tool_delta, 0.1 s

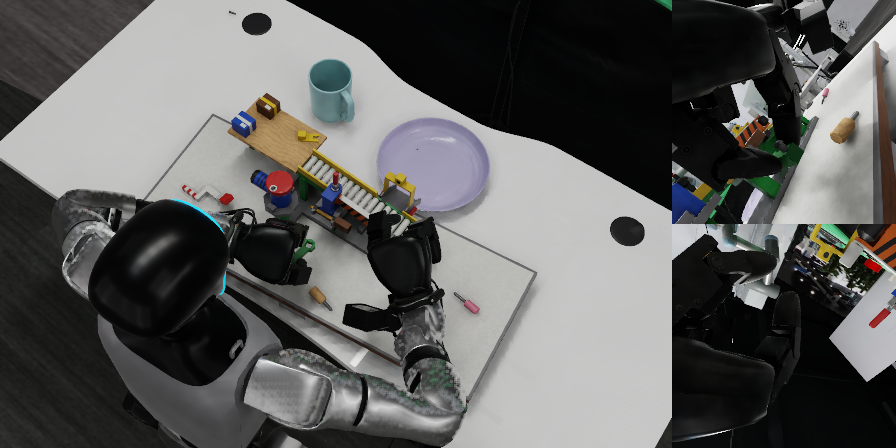R 100 1191 690, 22 42 88, -68 -58 44, 21, tips -9 69 131, -7 100 128, -48 45 62. L -60 1291 694, 47 70 54, -74 -3 67, 11, tips 6 -81 128, 8 -94 127, -40 -46 63. Camera 1383, 0 86 50, 100 0 0

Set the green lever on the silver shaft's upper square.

R500500500500500500505t500500500i500499500 L455502468502500500489
